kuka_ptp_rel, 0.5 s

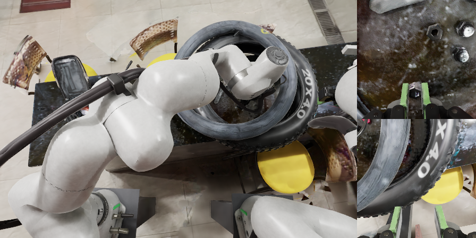R joints -12 -38 -11 -153 -4 124 -17, 356 -452 295, 17 0 -99, -1 -100 0, 44. L joints -40 47 -16 -83 14 126 -110, 441 -258 51, -2 2 -100, 79 -62 -3, 19. Camera 67 -5 907, 33 3 -94, 4 -100 -1

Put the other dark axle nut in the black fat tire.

R: GRIP(44.2)
L: PTP_REL {A1 0.01, A2 0.75, A3 0.15, A4 -0.27, A5 -0.05, A6 1.40, A7 0.03}
L: GRIP(0.0)
